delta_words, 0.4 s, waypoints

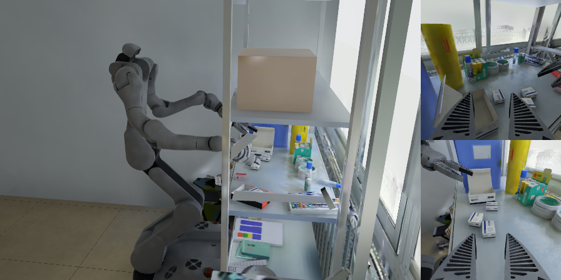R 215 754 1747, 37 53 77, 90 2 -44, 63. L 236 691 2029, 71 41 -57, -63 0 -78, 78. Base. Camera 828, 0 34 94, 100 0 0

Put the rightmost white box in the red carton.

R down 4 away 12 ccw 5 open 1 L right 0 tipaway 0 open 2 B500500500
